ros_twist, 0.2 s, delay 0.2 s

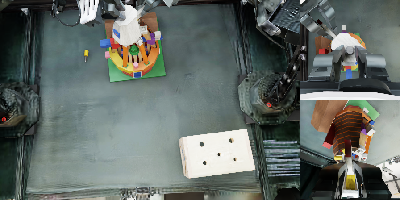R 218 -24 275, -30 40 -87, -77 -64 -3, 8. L 172 28 340, -2 -52 -85, -100 4 0, 17. Camera -191 -26 901, 23 -2 -97, -5 -100 0

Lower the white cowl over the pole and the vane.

right_twist: {linear: {x: 0.000, y: 0.000, z: 0.000}, angular: {x: 0.00, y: 0.00, z: 0.00}}
right_gripper: {position: 0.000}
left_twist: {linear: {x: 0.016, y: -0.017, z: 0.000}, angular: {x: 0.00, y: 0.00, z: 0.00}}
left_gripper: {position: 0.000}
